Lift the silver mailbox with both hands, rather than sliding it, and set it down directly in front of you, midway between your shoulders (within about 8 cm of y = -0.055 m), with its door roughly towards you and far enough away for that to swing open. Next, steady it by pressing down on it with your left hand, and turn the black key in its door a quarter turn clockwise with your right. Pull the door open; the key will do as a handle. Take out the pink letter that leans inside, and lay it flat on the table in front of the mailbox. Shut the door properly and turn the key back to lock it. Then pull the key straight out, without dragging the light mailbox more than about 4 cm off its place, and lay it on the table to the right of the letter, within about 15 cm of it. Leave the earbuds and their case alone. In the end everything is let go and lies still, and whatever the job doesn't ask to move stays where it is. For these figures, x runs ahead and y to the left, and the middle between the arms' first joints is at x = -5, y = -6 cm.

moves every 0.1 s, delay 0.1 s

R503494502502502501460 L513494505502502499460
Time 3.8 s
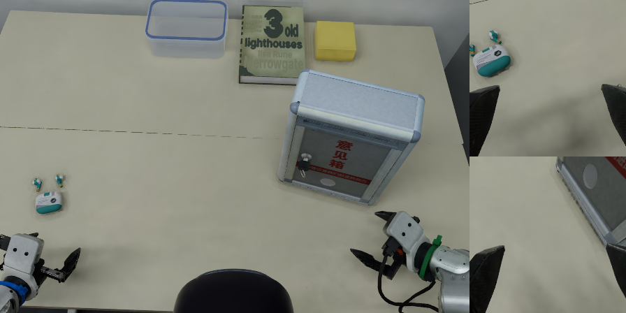C561 R566696316438558554562494578082e582668246 L421696312521554581595510469081e432670233

R505488503504504502460 L526488511503505498460
R507483505505506503460 L535484514504506497460
R506481505506507504460 L537484514504506496460
R507480506506507505464 L538484514504507496466
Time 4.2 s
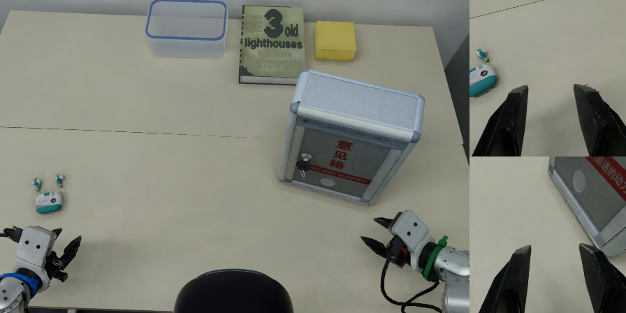C561 R567693317440556558565492575037e582668245 L427693315525551582593509465034e432671234

R507480505506506504480 L537485513504507496484
R507480505506506504500 L537486513503507497500
R507481505506506504500 L538485513504506497500
R507481505505507505500 L538486512503506497500
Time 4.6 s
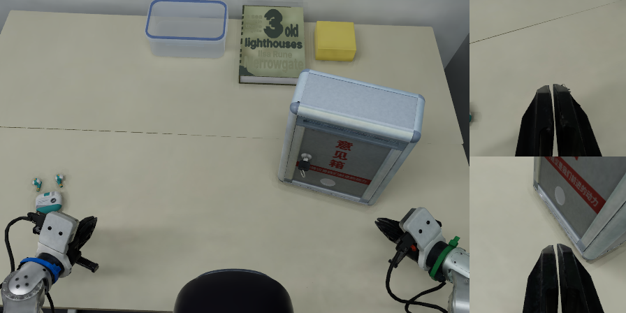C561 R570687319444549566572489569000e582668244 L441686321535544583590508458000e432673239

R507482505505507505500 L538486512503507496500
R507482504505507504500 L538487512503507496500
R507483504506506504500 L537487512503507497500
R507483504506506504500 L538488512503507497500
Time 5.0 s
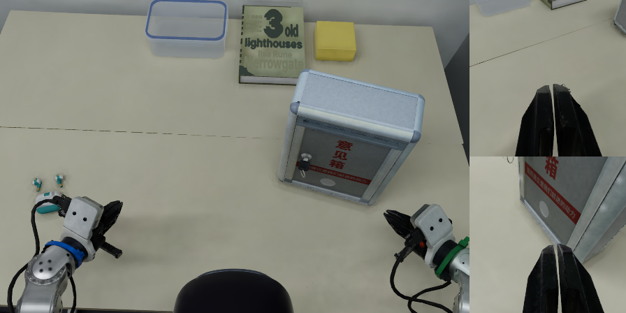C561 R573681321447543574577488562000e582668243 L454679326542538582587507452000e432675246

R507483505506506504500 L539489512503507497500
R507483504505506504500 L538490512503507496500
R507483504505506504500 L538490512503507497500
R507483504506506504500 L539490512503507497500
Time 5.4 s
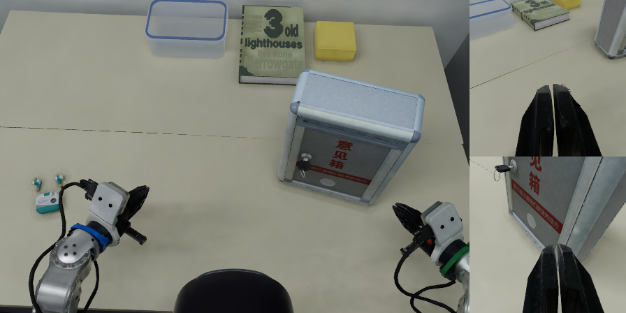C561 R576676322452536580582487555000e582668243 L466674331550532581584507445000e434677255

R506483505506506504500 L539490512502507497500
R506483505506506504500 L539491512502507497500
R507484505506506504500 L539491513503507497500
R507485504506506504500 L538492513503507497500
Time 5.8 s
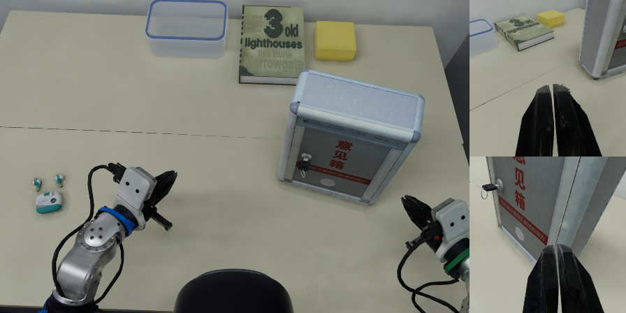C561 R578671324456530585586487549000e581669243 L478669335557526578580507440000e437678264

R507485504506506504500 L538491514503507498500
R507485504506506504500 L539490514504507498500
R506485504505506504500 L538491514504507498500
R506485504505506504500 L538491514504507498500
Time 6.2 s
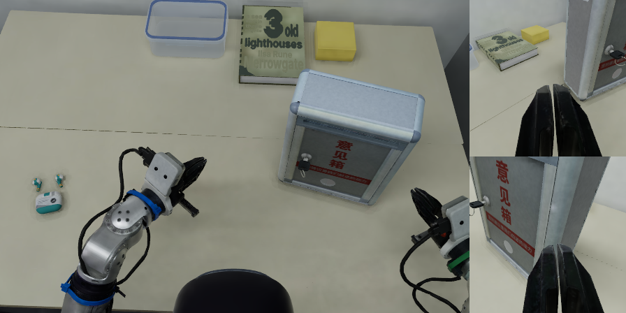C561 R581666326463522590591487540000e581670244 L493665341565520573574506433000e444678274

R506486504505506504500 L538489514505507498500
R506487503505505504500 L537489513505506498500
R504491502504503503500 L526492509504504499500
R503492502503503503500 L522493507503504500500
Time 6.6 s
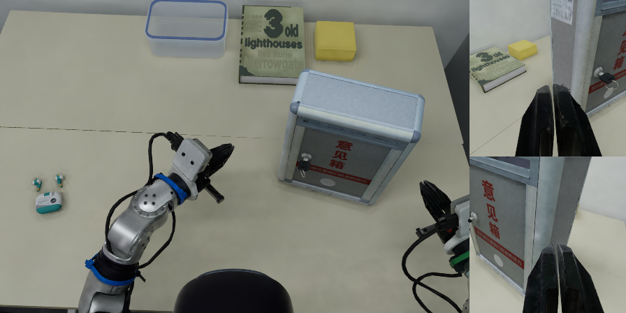C561 R583662327468516594593488534000e580671244 L504662345570514570570506429000e450677280

R503493502503503502500 L521492506503504499500
R502493502503503502500 L522490506504504499500
R502494501503502502500 L519492504504504499500
R501495501502501502500 L517492503503503500500
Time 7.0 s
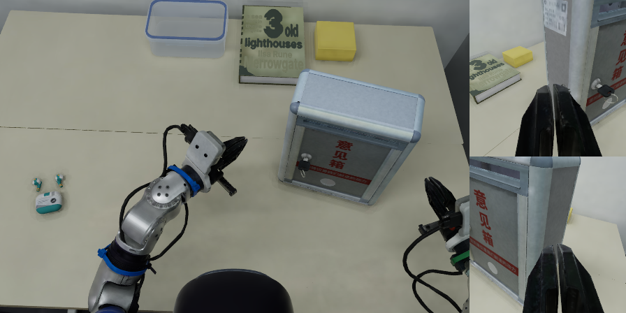C561 R585660328472512595595489529000e580671245 L510661348572512568568507427000e454676283

R501495501 L515492502503503500500
R501496501501501502500 L514492502503503500500
R501496501 L513492502503503500500
R500496501502501501500 L514491501503503499500
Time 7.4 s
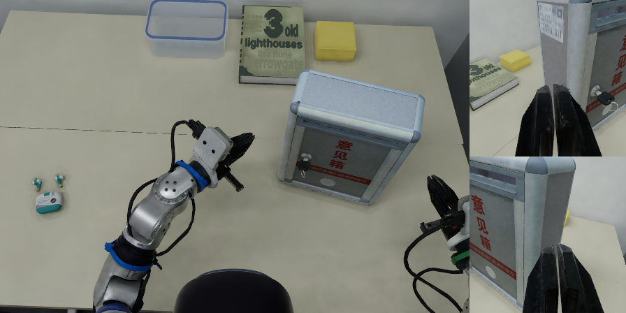C561 R586659328474510596596490527000e580672245 L513660350574510567567507426000e456675285

R500497500 L514491500503503499500
R499497500 L511492499503503500500
R499497500 L508493499503503501500
R499498500 L507493498502502501500
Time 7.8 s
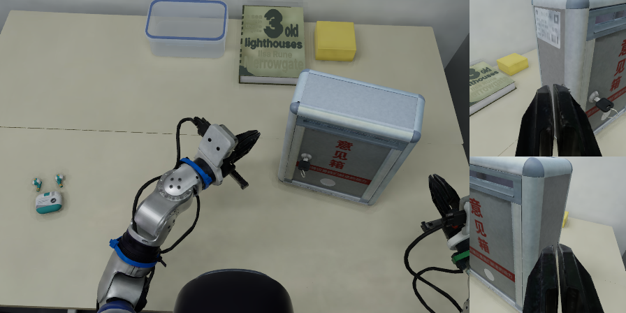C561 R586658328475509596596490526000e580672246 L515660350575509566566507425000e457675286

R499498500 L506493498
R499498500 L506493498
R499498500 L506492498503502500500
L505495498
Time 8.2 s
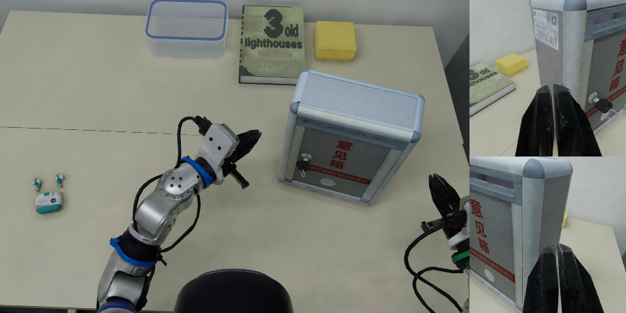C561 R586658328474509596596490526000e580672246 L516659350575509565565508424000e458674287

L504497498
L502498499
L501498500
L501499500
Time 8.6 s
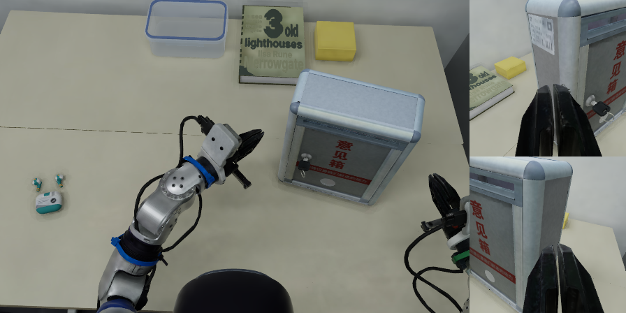C561 R586658328474508596596490527000e580672246 L517658350576508565564509424000e458674287

hold
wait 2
R499501515 L507501513
R498501530 L513502526
R499506526 L510503523
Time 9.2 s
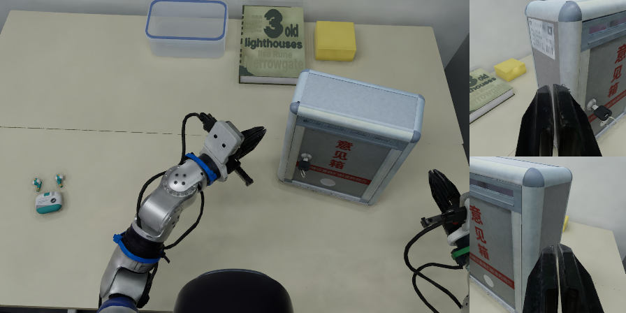C561 R586656330474507596596490527000e580672247 L518657351576508565564509424000e459674288

R500511525497502500500 L509506523
R498509529497501500500 L514504525
R494507532 L518503524
R493509527497501498500 L516505520
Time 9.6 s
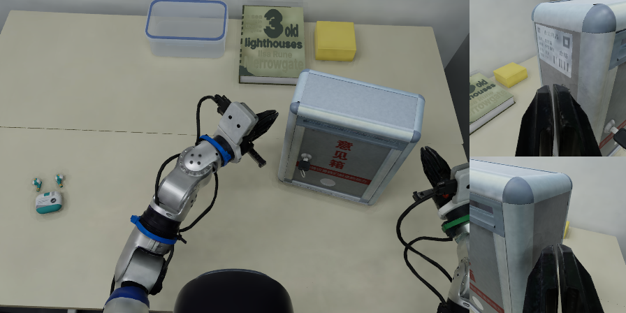C561 R584656342474506596596491527000e580670257 L525657360576507564564509424000e466668293

R489509519497501498500 L515504511
R487508514 L515502505
R481505507499496500500 L517498495500503499500
R475502503500492501500 L522495488501507498500
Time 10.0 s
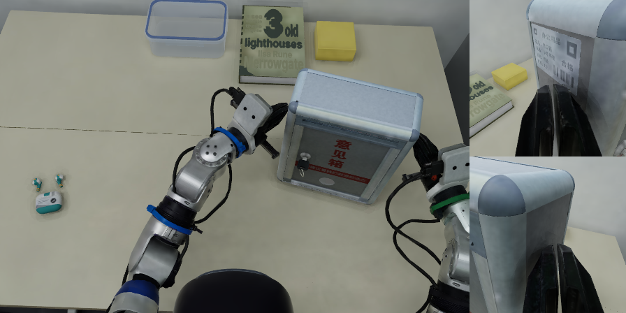C561 R583657348477507597597490524000e579670262 L529659365575508566565509425000e471665295

R469500501501488502500 L530491480501512497500
R463497500502485502500 L538488473501516496500
R463495499502484502500 L539486472502516496500
R463494499503484502500 L539484472502517495500
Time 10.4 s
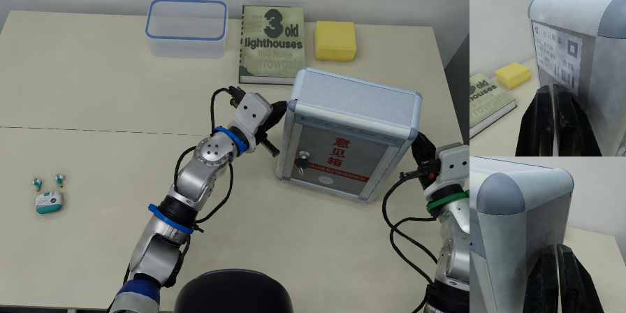C561 R582657349478507597597491522000e579670263 L529659366574508567567509426000e472665295

R463482499504484501500 L539471471503517495500
R463469499504484501500 L539459471504517495500
R464453498505484501500 L540442469505517494500
R464457498507484501500 L540444469507518493500
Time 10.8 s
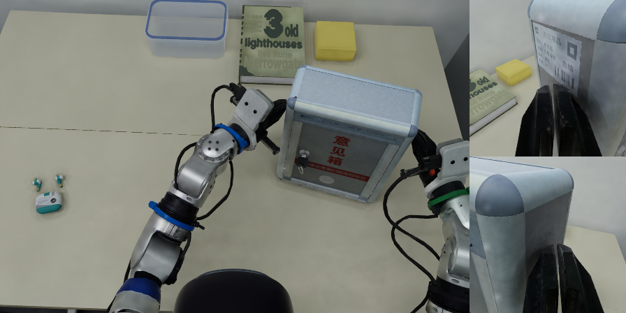C561 R582654350478509597597491523000e580668264 L529658367573512568567508426000e472663296

R465455497506484502500 L540437467507518492500
R465473497503484502500 L539450467506518493500
R465481496503484502500 L540458466506518493500
R466492496502485502500 L540466466507519493500
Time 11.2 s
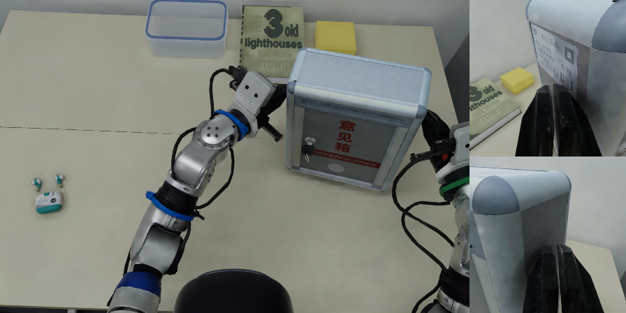C561 R582643350477505597597490523000e581663267 L529649367572511568568507427000e473658298

R466493496503485501500 L541467466507519493500
R466491496503485501500 L541466466508519493500
R467491496504484501500 L541466466508519493500
R467491497504484501500 L541466466508519493500
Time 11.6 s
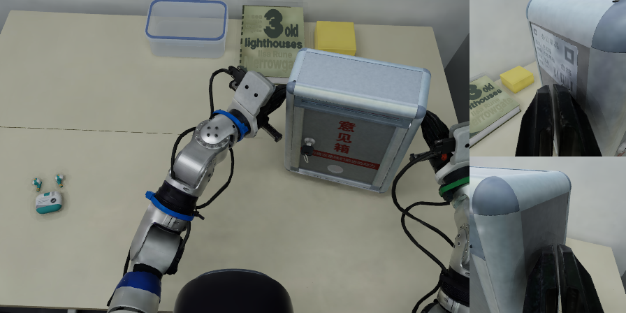C561 R581643350478506597597491523000e581663267 L529649367572512568568507427000e473658298

R467491497504484501500 L541466466508519493500
R467491497504485501500 L541466466508519493500
R467491497504485501500 L541466466508519493500
R467491497504485501500 L541466466508519493500
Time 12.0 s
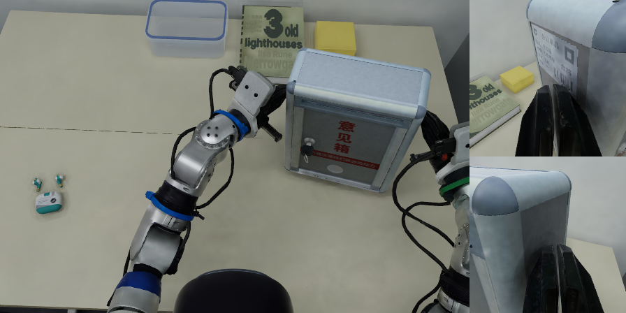C561 R581643350477506597597491523000e581663267 L529649367572512568568507427000e473658298

R454492499503481501500 L531467463507517493500
R442492501503477501500 L521468460507516493500
R430493505503473501500 L509469460506512492500
R424495506503471502500 L504469462506510492500
R433494503503474502500 L514468463507513493500
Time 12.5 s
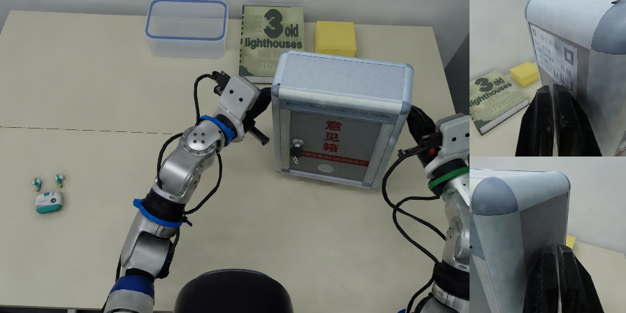C561 R576643352471506596595491529000e581663270 L522649366568512572572507431000e469661297

R433494502503474501500 L515468464507513493500
R429493503503473501500 L512471465507513493500
R429494502503473501500 L513471466507513493500
R428495501503473501500 L513472468507512493500
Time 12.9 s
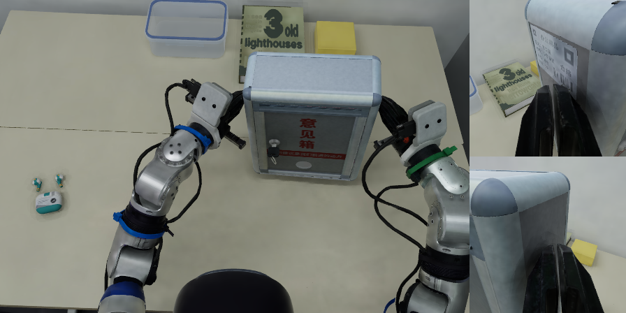C561 R563643357459506591591492541000e577662276 L508649364559513580580508440000e462666294

R426495501503472501500 L511475469507512493500
R430495498504473501500 L515475471507513493500
R432499496504474501500 L518479473507513494500
R432501496504475502500 L518484474507513494500
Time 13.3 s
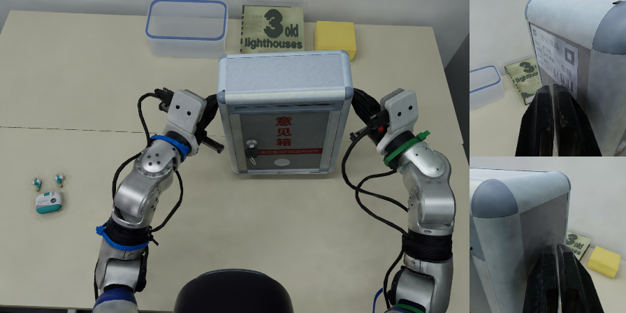C561 R553644361451506587586492550000e574661281 L498650363551513585585508448000e458668291

R438497493504476502500 L525483475507515494500
R449502489505479501500 L535486477507517493500
R456505486505481501500 L541490479507519493500
R457501486505482502500 L542490480507519494500
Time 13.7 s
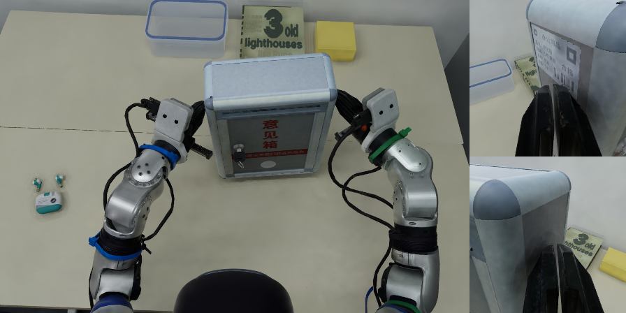C561 R547648364446507584584493555000e571663283 L491652362546512588588508453000e455671288

R458499486505482502500 L543489481507519495500
R459497487506482502500 L543490481507519494500
R459498487506482502500 L543493481506519494500
R458494487505483502500 L543489481505518495500
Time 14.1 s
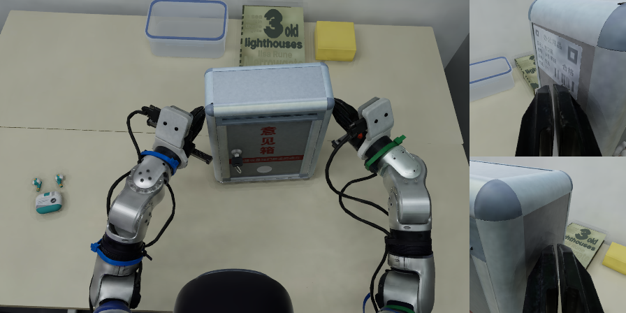C561 R547655364445507583583493555000e570666282 L491657361546511588588507453000e455674286

R459492487505483501500 L542486481505518495500
R458492487505483501500 L541488481504518495500
R458494487504483501500 L541490481504518495500
R458495487503483502500 L541493481503518496500
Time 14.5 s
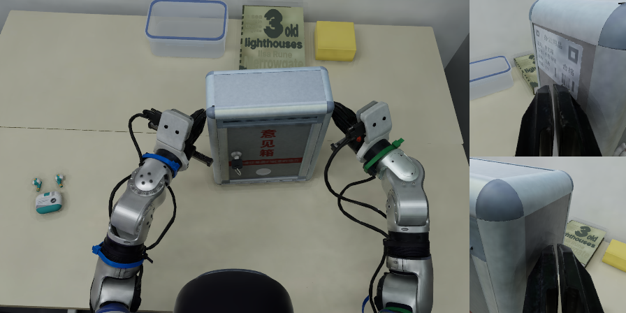C561 R547657364446508584583493555000e570667281 L491658361546510588588507453000e455675285

R459497487503483502500 L541495482502518496500
R459497487502483502500 L541495482501518496500
R458497487502482502500 L541495482501518496500
R458497487502482502500 L541495481501518496500
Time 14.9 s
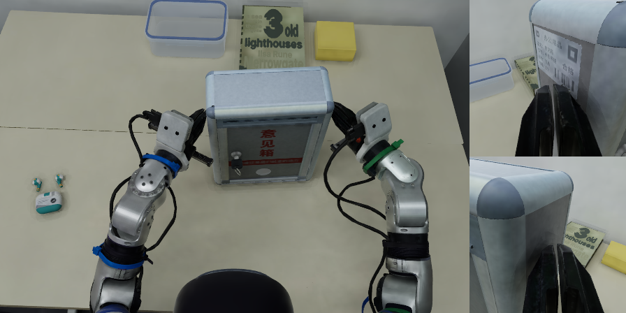C561 R547657364446507584584492554000e570667281 L491658361546509588588508453000e455676284

R459497487502482501500 L541495481501518496500
R459497487501483501500 L541495481501518496500
R459497487501483501500 L541495481500518496500
R459497487501483501500 L541495481500518496500
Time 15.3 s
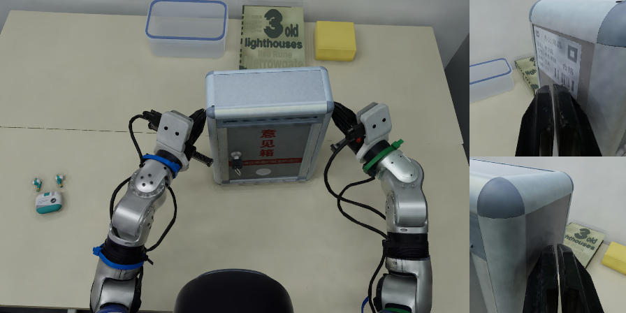C561 R547657364446506584583492555000e570667281 L491658361546508588588508454000e455676284

R458497487501483501500 L541495481500518496500
R466497489501486501522 L533495484500515497500
R474498491501488501522 L525496488500512497500
R480498493501490501518 L518497491500509498500
R484499495500492501507 L511498493500507499500
R491500498500495501500 L505499496500504499500
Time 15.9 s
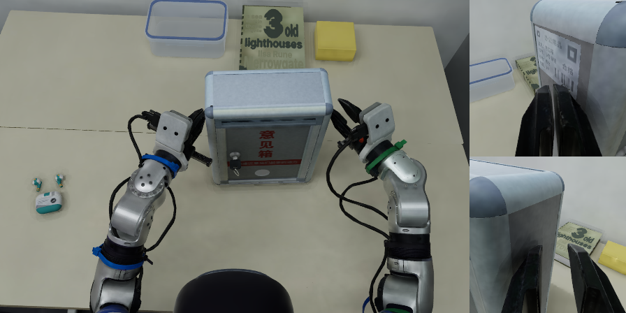C561 R549657364447506584584492554019e571667280 L491658361546508589588508454000e454676284

R496501500500498501500 L498500499501501500500
R500507487503498494500 L494489500497504505500
R504512474506499488500 L490478501493507511500
R504506477507499488500 L489481501492505510500
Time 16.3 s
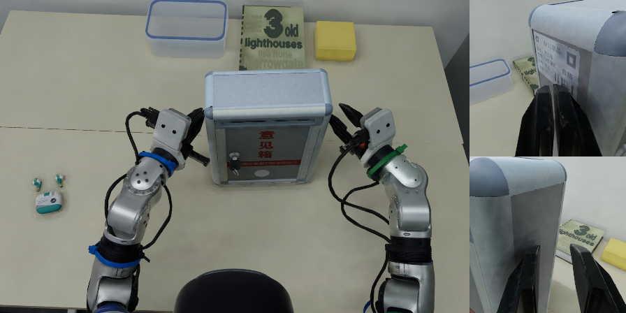C561 R549660361445508583583490555022e571669278 L490655361549511586586511450000e453673286

R500499477511500487500 L491483501489504510500
R497503473512501485500 L496477501487506512500
R496502479509500488500 L496483501490504510500
R491497481511500487500 L502491501488504510500
